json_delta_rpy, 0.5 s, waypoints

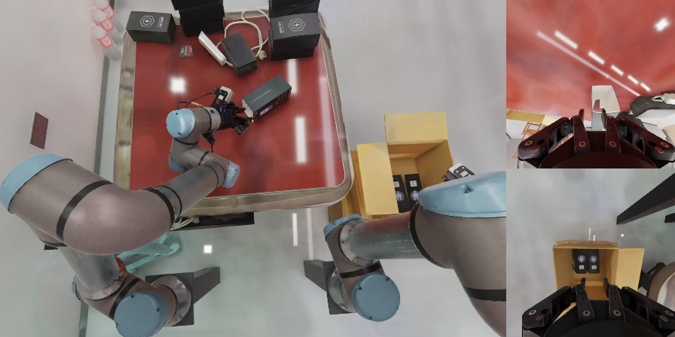R 277 -664 56, 22 -1 -97, 4 100 0, 40. L 606 -4 118, 39 -59 -70, 86 50 6, 40. Camera 145 -33 1008, 28 2 -96, -8 -100 -4

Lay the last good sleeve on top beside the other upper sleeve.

{"right": {"position": {"x": 0.1, "y": -0.2, "z": 0.1}, "grip": 0.45}, "left": {"position": {"x": 18.8, "y": -32.2, "z": -64.3}, "rotation": {"roll": 0.0, "pitch": 0.1, "yaw": 0.0}, "grip": 0.46}}
